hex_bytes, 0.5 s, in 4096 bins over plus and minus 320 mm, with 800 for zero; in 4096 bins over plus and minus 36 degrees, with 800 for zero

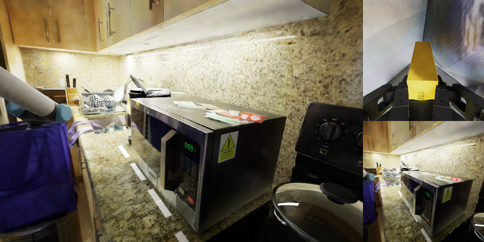R -689 436 639, -18 74 -65, -97 -1 26, 29. Camera 403, 1 27 96, 100 -5 0

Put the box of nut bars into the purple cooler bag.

8008008008008008004AA
